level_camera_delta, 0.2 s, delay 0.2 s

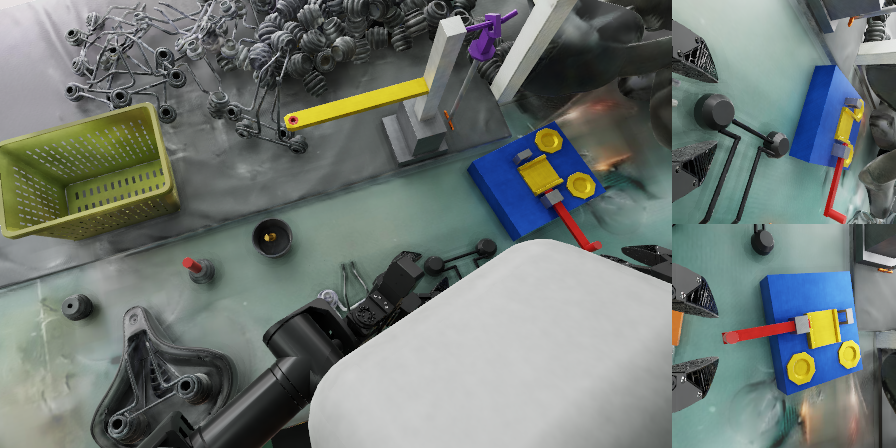R 487 764 173, -14 87 48, 95 -1 30, 39. L 188 868 171, 64 56 53, 69 -13 -71, 58. Camera 894, 0 96 29, 100 0 0

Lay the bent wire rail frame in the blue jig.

R500500500500500500501 L506505504500501500499
